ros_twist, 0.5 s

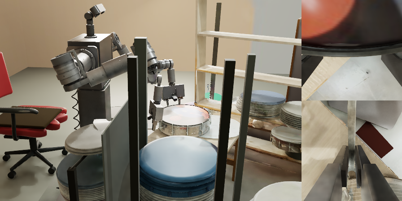R 354 -7 35, -10 -8 -99, -34 94 -4, 7. L 463 257 64, 11 -19 -98, -93 -37 -4, 69. Camera 525 -1774 861, -10 93 -34, 99 11 0

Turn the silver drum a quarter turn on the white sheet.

right_twist: {linear: {x: -0.017, y: 0.032, z: -0.002}, angular: {x: 0.03, y: -0.05, z: -0.17}}
right_gripper: {position: 0.002}
left_twist: {linear: {x: 0.146, y: 0.021, z: 0.003}, angular: {x: 0.02, y: 0.05, z: -0.87}}
left_gripper: {position: 0.080}
